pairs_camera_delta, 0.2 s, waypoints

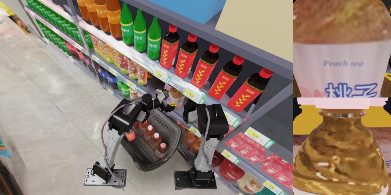R 376 -33 953, 76 -52 39, 65 62 -44, 88. L 158 5 957, 93 -30 20, 36 77 -53, 81. Camera 1405, 1 -55 -83

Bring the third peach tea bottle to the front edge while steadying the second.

R: position x=-1 y=+1 z=+2 rotation rx=+0.6 ry=-0.3 rz=-0.1 grip=-1 | L: position x=+0 y=-2 z=-1 rotation rx=+1.0 ry=+0.7 rz=+0.7 grip=-10
